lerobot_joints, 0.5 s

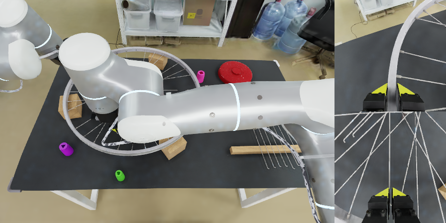R joints 14 -80 37 90 -75 7 93, 493 169 102, 6 0 -100, -1 -100 0, 4. L joints 3 -45 15 73 31 50 22, 797 388 84, 32 -13 -94, -39 -92 0, 14. Camera 150 15 722, 56 -4 -83, -1 -100 4
{"right_j1.pos": 13.9, "right_j2.pos": -80.2, "right_j3.pos": 37.0, "right_j4.pos": 89.8, "right_j5.pos": -75.1, "right_j6.pos": 6.7, "right_j7.pos": 93.1, "right_grip.pos": 5, "left_j1.pos": 3.2, "left_j2.pos": -44.6, "left_j3.pos": 15.2, "left_j4.pos": 72.9, "left_j5.pos": 30.9, "left_j6.pos": 49.6, "left_j7.pos": 22.2, "left_grip.pos": 17}

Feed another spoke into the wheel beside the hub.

{"right_j1.pos": 13.6, "right_j2.pos": -81.8, "right_j3.pos": 35.0, "right_j4.pos": 84.5, "right_j5.pos": -77.0, "right_j6.pos": 7.6, "right_j7.pos": 89.3, "right_grip.pos": 0, "left_j1.pos": 3.2, "left_j2.pos": -44.6, "left_j3.pos": 15.2, "left_j4.pos": 72.9, "left_j5.pos": 30.9, "left_j6.pos": 49.6, "left_j7.pos": 22.2, "left_grip.pos": 0}
